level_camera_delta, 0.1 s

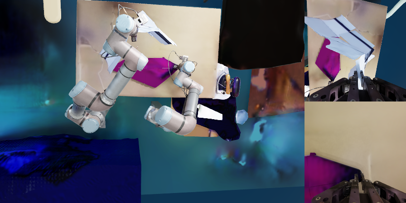R 414 1666 30, 0 100 -1, 99 0 -14, 10. L 31 1219 236, 19 98 8, -8 -7 99, 9. Camera 1956, 11 98 -15, 99 -11 0

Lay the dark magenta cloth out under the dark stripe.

R493500500500499500490 L500500500500500500491
